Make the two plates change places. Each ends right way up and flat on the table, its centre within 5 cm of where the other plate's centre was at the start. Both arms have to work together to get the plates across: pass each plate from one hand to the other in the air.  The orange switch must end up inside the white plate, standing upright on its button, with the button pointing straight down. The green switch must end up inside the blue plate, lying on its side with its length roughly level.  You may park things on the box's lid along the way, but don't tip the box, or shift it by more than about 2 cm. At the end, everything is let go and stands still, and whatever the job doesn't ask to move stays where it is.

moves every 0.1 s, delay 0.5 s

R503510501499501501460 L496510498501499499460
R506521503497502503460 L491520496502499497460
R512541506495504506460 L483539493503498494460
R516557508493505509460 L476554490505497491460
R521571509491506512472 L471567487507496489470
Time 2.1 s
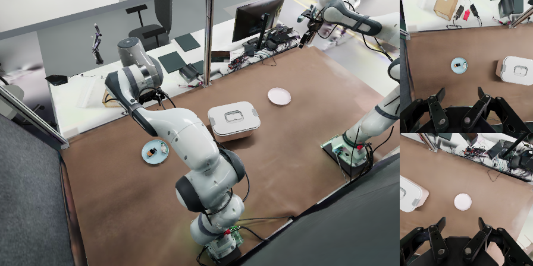C560 R663694526499600506567496574085e733645428 L444686393498600503590500543085e509643294

R524578508490507513481 L469575485508495488482
R525580506489507514500 L468578485508495488500
R524580506489507514500 L469578486508495488500
R522579508489508514500 L469577488508495488500
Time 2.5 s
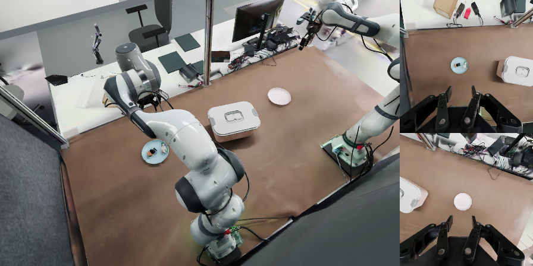C560 R664701528498600503569499573048e734645428 L441693392500600503590498544047e509643294

R520579510490508514500 L469576489508496488500
R519579512490508514500 L468575490508496488500
R519580513490508513500 L467575491508495489500
R519580514491508513500 L465575491508495489500
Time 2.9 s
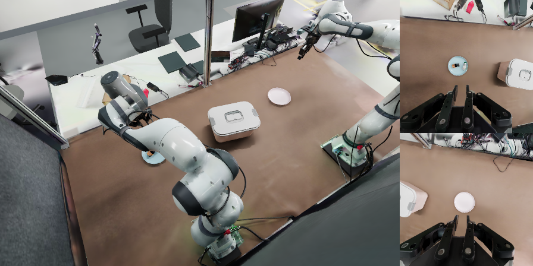C560 R672725532487599493573514567024e736645431 L430715387512599510586485548023e505644294

R519580515491508513500 L465576492507495489500
R518580515491508513500 L464576492507495489500
R517580515491508512500 L462575493508495489500
R505576511493506510500 L460575495508495489500
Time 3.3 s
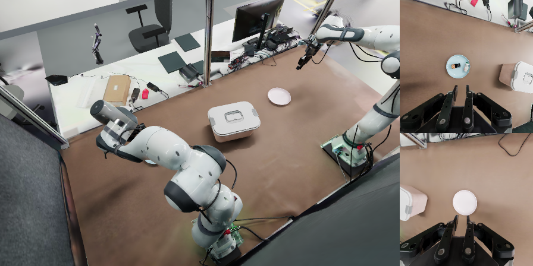C560 R680749534473595483575531558024e735648437 L421739382523596517581471551023e497647298

R493571508495505508500 L459575496508495489500
R481554504498503505500 L471573505507496491500
R475539502500501504500 L484570513506498493500
R479518503501501503500 L497553521505499496500
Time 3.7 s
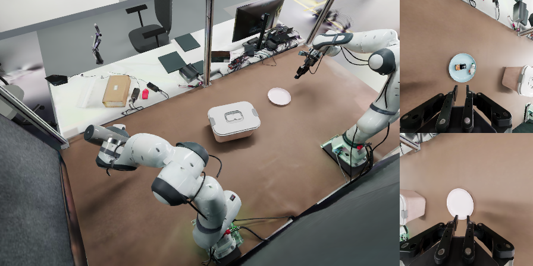C560 R687774536461589475575546548024e732655450 L412763377533591524574459553023e485654304

R485504506502501503500 L503537525504500499500
R491496508502501503500 L502517521503500500500
R493494508502501503500 L499502515503499501500
R494495506502501502500 L496495510503499501500
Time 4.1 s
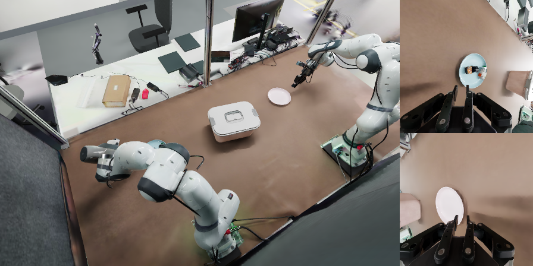C560 R689796536454584471574554541024e729664461 L404787372541586531566448554023e470666309

R495496505502501502500 L495494508
R495496504501501502500 L496495507
R495496504501501502500 L496495507
R495496504501501502500 L497495506
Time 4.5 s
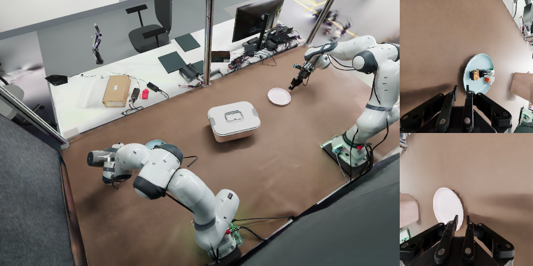C560 R686800535454584471573554541024e728667464 L406800376544584532565446554023e464674313

R495496504501501502500 L497496505
R495496504501501502500 L498497504
R495496504 L498497504
R496497502 L498497504
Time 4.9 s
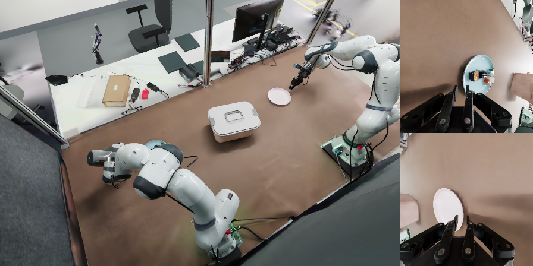C560 R685800536454584471573554541024e728667464 L405800377544584533565446553023e464674313

R498499501 L498497504
L498497504
L498497504
L498498503
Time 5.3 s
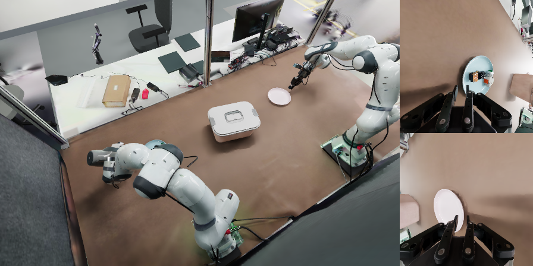C560 R685799536453584472573554541024e728667464 L405800377543584533564445553023e464674313

L499499502
hold
hold
hold
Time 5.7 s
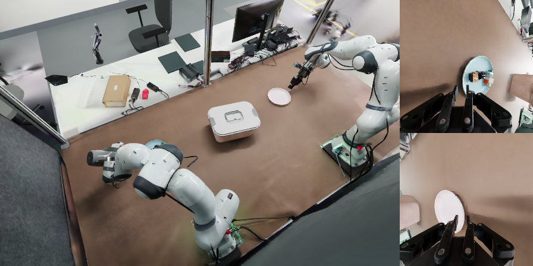C560 R684799537453584472573555541024e728667464 L405799378543584534564445553023e464674313

R499506496 L504507503
R498513492 L507513506
R497517491 L509518508
R496519491 L511522508
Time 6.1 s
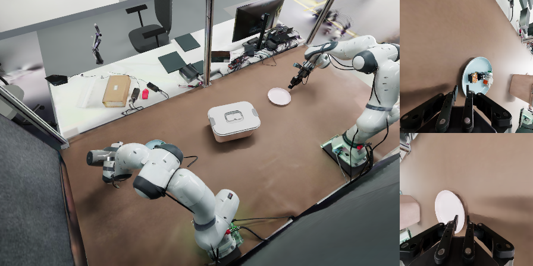C560 R684799537452583472573555541024e727667464 L404799378543583535565445553023e464674313

R495519493 L511522506
R494517495 L511520505
R494515495 L510517504
R494514496 L510516504
R496511497 L508512503
R498508498 L506508501
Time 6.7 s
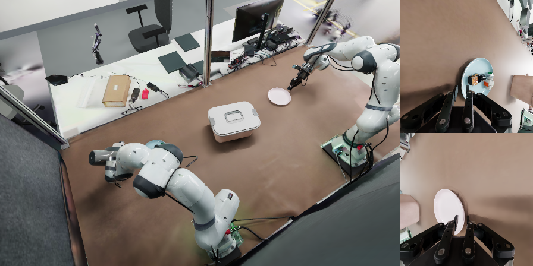C560 R683802535452583472572556541024e727668464 L406802380543583535565445553023e464675314

R500505499 L505506500
R500504499 L504504499
R500503499 L504504499
R500502499 L504504499
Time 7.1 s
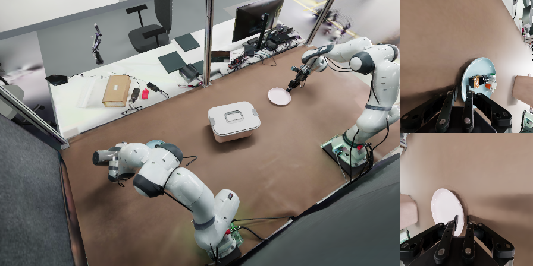C560 R681806534452583472572556541024e726669465 L408806382543583535564445553023e463677315

R500502499 L504504499
L504503500
L503502500
hold
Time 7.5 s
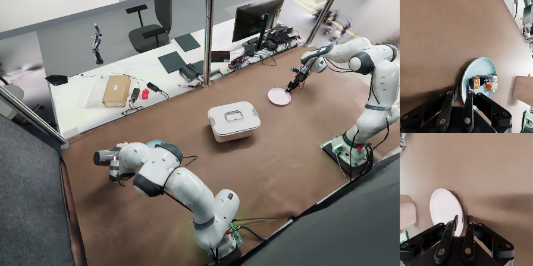C560 R681807534452583472573555541024e725670465 L408807382543583535565445553023e463678315

hold
hold
hold
hold
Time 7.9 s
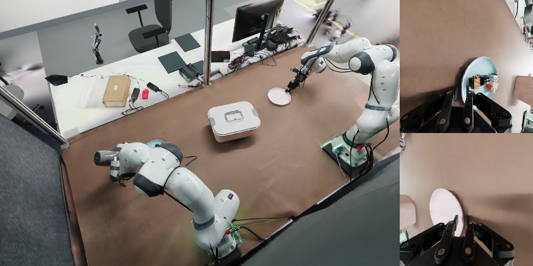C560 R681807534452583472573555541024e725670465 L409808382543583535565445553023e463678315

hold
R500499500500500500476 L500500500500500500476
R500499500500500500476 L500500500500500500476
R500499500500500500477 L500500500500500500478
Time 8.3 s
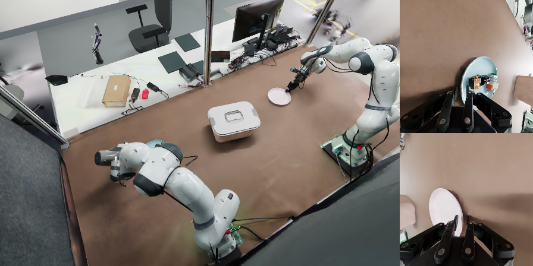C560 R681808533452584472573555541024e725670465 L409808382543583535565445553023e463678316

R500499500500500500493 L500500500500500500493
hold
hold
hold
hold
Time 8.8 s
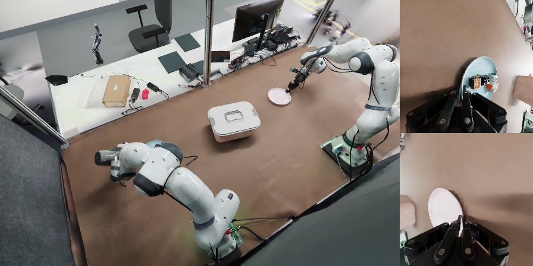C560 R681808533452584472573555541005e725670465 L409808382543583535565445553005e463678316

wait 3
R500492500 L500491500
R500484500 L500484500
R501473500 L500472500
R501462500 L500461500
R501459498 L501458499
R503461494 L502460497
R506471491 L503472494
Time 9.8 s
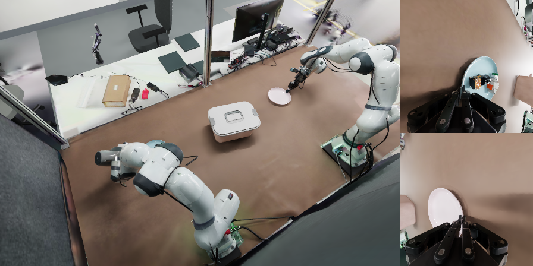C560 R681808533452584472573555541004e725669465 L409808382543584535565445553002e463677316

R509482489497500497497 L505483492497499499497
R510490488497499497497 L506491491496500498497
R510494488497499496497 L507494491496500498497
R509495490497499497497 L506494491496500499497
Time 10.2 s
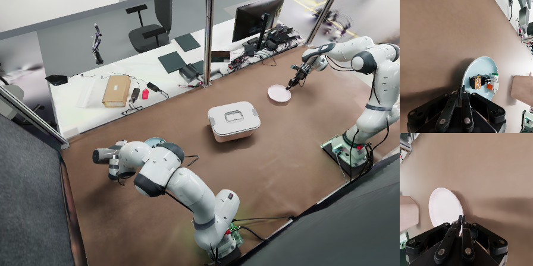C560 R679801536451583475572555542004e726667463 L408801384542583536566444551002e465675315

R508494491497499497497 L505495492496499499497
R508493492497499497497 L505495492496499499497
R508493493497499497497 L505494492496499499497
R508492493497499497497 L504494492496500499497
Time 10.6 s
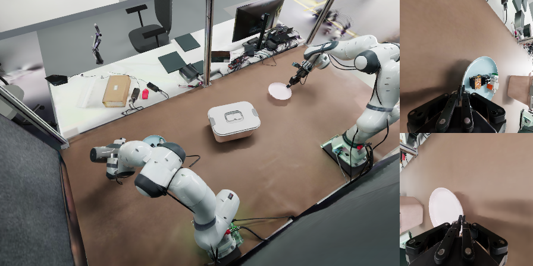C560 R679796536449583476571556542004e727665461 L408797384542583537565444551002e466673314

R508492493497499497497 L504494492496500499497
R508492493497499497497 L504494492496500499497
R508492493497499497497 L504494492496500499497
R508492493497499497497 L504494492496500499497
R507493494498499497497 L503494492497500500497
R504494495 L502494494
R501496496 L502496495
R500499496 L503498496
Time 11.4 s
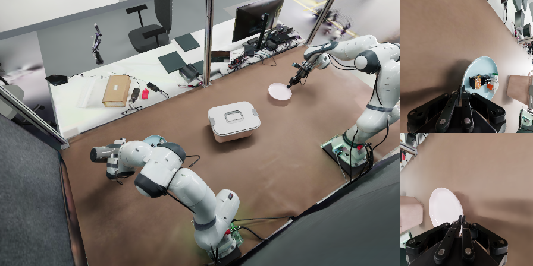C560 R679797535450583475572556541004e727664461 L408797384543583537565444551002e466673314

R501501496 L503499496
R501501497 L502500497
R501501497 L502499497
R501501498 L501499497
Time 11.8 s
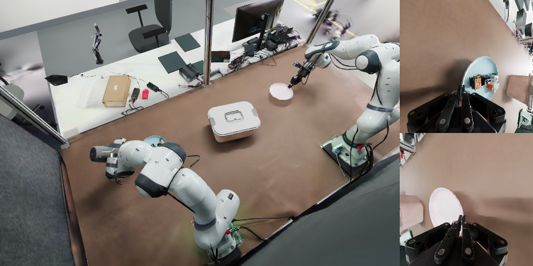C560 R681795534451583474572556541004e728664460 L408796383543583535565444552002e467672313

R501500498 L501499497
R501500498 L501499497
R501500498 L501499497
R501500498 L501499497
R501500498 L501499498
R500500498 L501499499
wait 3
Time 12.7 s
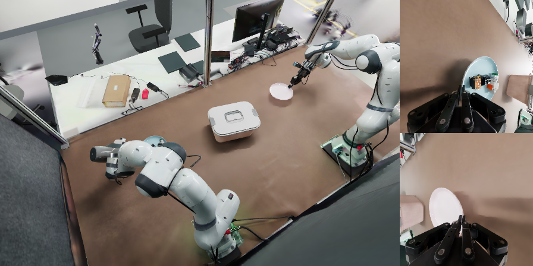C560 R681795534451583473572555541004e728663460 L409796383543583535565445552002e467671313

hold
hold
hold
hold
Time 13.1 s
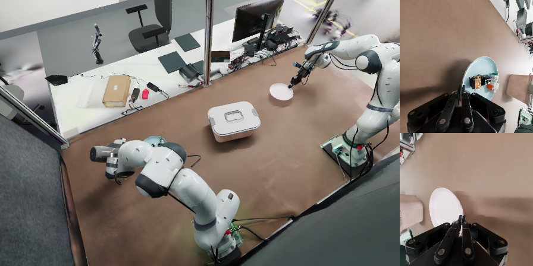C560 R681795533452584473573555541004e728663460 L409795382543583535565445553002e467671313

hold
R493494494 L510501500
R485488489 L521501500500501500497
R471476477 L540501500
R459466468500501500497 L555501501500502501497
R448456459 L572500502501503501497
R441451454 L583499502502503501497
R439451452502502500497 L588498502503503501497
R439453451503503500497 L589498501504503502497
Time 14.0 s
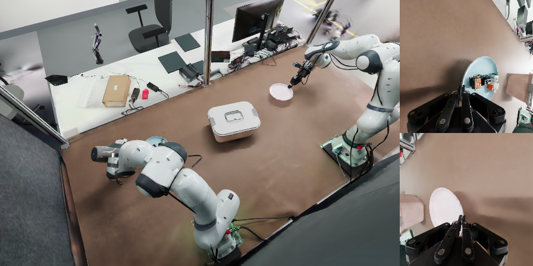C560 R679793532452583473573555541004e727662458 L412796382544583534565445553002e469670313

R439458451503503500497 L579498500504502502497
R439462451503503500497 L569498499504502502497
R437467451503503500497 L548507500504501502497
R435471452503503500497 L530516502504500502497
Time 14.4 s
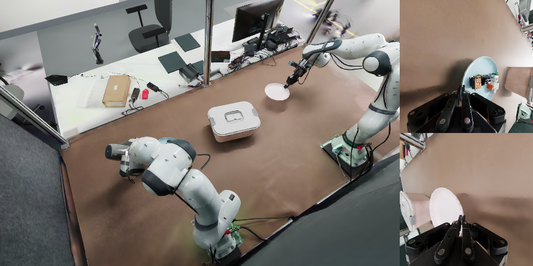C560 R663781520452583471573556540004e727655448 L432797382546584529566445551002e477663312

R433475452502503500497 L513524504504499502497
R431478453502503500497 L502528506504499501497
R430482453502503500497 L497527508504499501497
R428485454502503500497 L495526511503499501497
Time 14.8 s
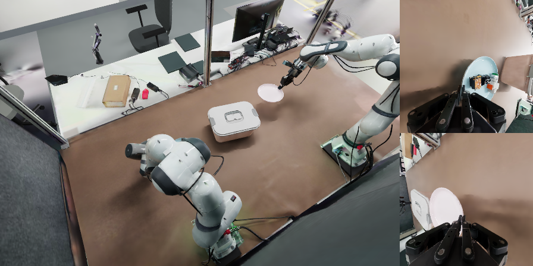C560 R644767504451583472573556539004e728649436 L457798382547584528568445549002e486656310

R425488455502503501497 L494521512503499501497
R422491455502504501497 L494515514504499500497
R419496456502504501497 L494510515504499500497
R416502457501503501497 L493507516504499500497
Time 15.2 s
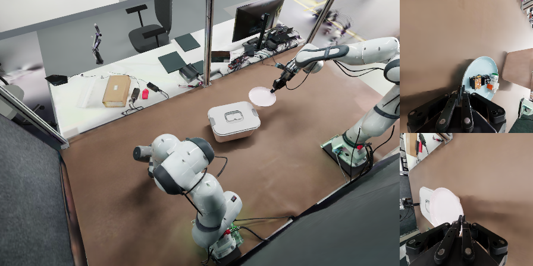C560 R624759486452583473574555538003e727646428 L464802380547584528569446548002e489655311

R418507462501503501497 L493507516504499500497
R421510467501503501497 L493507516504499500497
R434510479500503502497 L493507515504499500497
R445509486500502502497 L493507515504499500497
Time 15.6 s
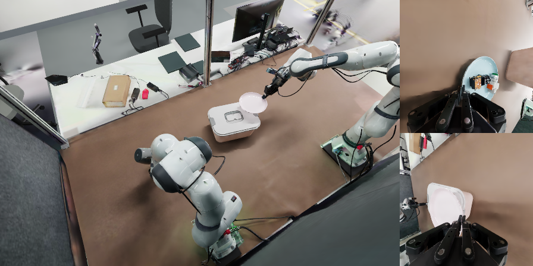C560 R605754468452584475575555537003e724646424 L464806378546584527569447548002e487656312

R461508498 L493507515504499500497
R472506505 L493507515504499500497
R479504508500502502497 L493507515504499500497
R483504508500502502497 L494508513503499500497
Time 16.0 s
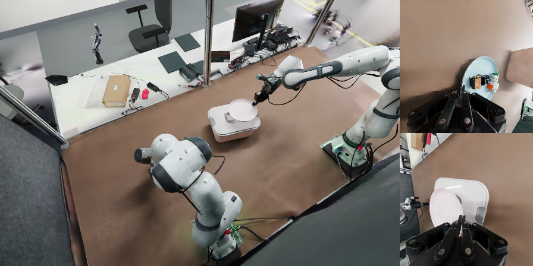C560 R586753452452584476576554536003e716649423 L464806379546584527570446548002e487656312

R484504508 L496507509
R485505508 L497505505
R485505508 L498502502
R485505508 L498500501
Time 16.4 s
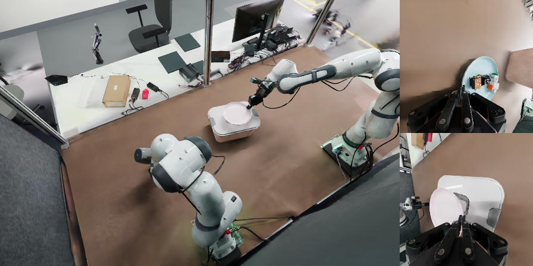C560 R579754448452584476576554536003e711652424 L464806380546584528570446547002e487657313

R485505508 L498499501
R485505508
R486505507
R489504505
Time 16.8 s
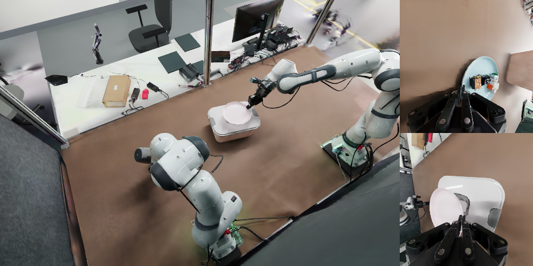C560 R578754448452584476576554536003e710652424 L463808382546584529569445547002e485658314

R493503502
R497500500
R500498499
R502497498
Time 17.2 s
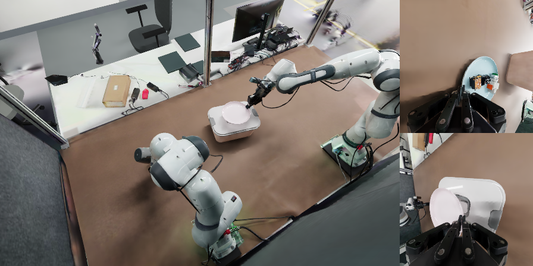C560 R577754449451584477576554535003e710653424 L463808382546584530569445547002e485659315

R503497498
R503497498
R503498498
R503498498
